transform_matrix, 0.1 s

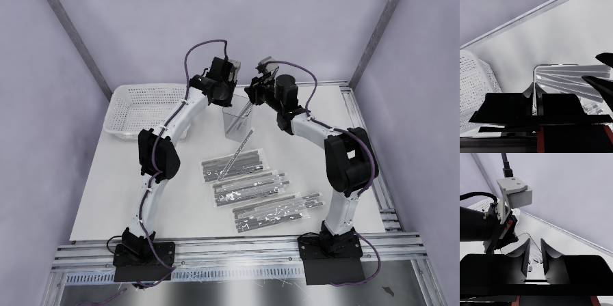R 516 -72 242, 82 56 -11, 56 -83 -3, 22. L 515 13 172, 63 -25 -73, -39 -92 -2, 2. Camera -186 -9 937, 52 2 -85, -3 -100 -4
right matrix: 0.104 0.558 0.823 0.516 0.035 -0.829 0.558 -0.072 0.994 -0.029 -0.106 0.242; gripper: 0.022
left matrix: 0.669 -0.392 0.632 0.515 -0.302 -0.920 -0.251 0.013 0.679 -0.023 -0.734 0.172; gripper: 0.002

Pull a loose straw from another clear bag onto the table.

right matrix: 0.127 0.647 0.752 0.497 -0.003 -0.758 0.652 -0.045 0.992 -0.085 -0.095 0.249
left matrix: 0.661 -0.375 0.650 0.525 -0.272 -0.927 -0.259 0.011 0.699 -0.006 -0.715 0.171; gripper: 0.000
